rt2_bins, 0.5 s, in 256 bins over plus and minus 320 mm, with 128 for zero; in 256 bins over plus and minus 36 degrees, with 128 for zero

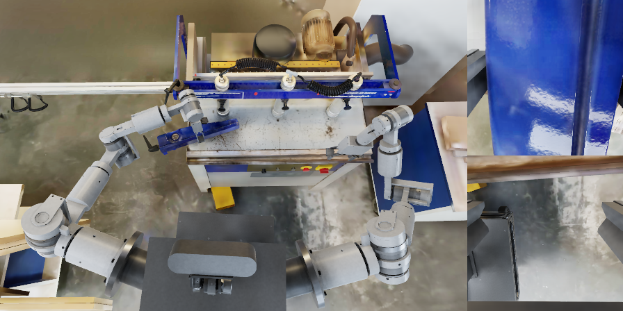R 397 -470 132, 0 1 -100, 0 -100 -1, 74. L 517 143 27, 0 -3 -100, -94 -35 1, 74. Camera 11 -28 1279, 31 0 -95, 5 -100 2

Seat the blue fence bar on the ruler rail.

0 128 128 128 128 128 128 0 124 125 129 130 129 149 141
